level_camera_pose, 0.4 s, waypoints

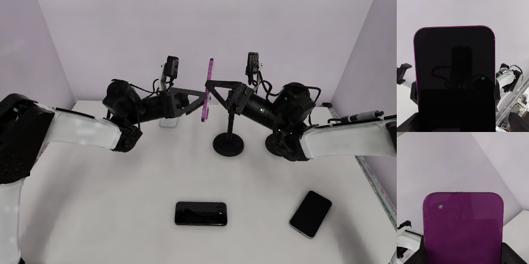R 36 334 539, -88 -29 37, 15 59 80, 71. L 14 353 521, 96 -27 0, -16 -57 -81, 86. Camera 676, 0 67 75, 100 -1 0
R509583385412471537515559580071 L503588380596473500484443419086

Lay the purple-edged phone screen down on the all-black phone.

R511585383410474535516556581050 L500590380597474501485441421088
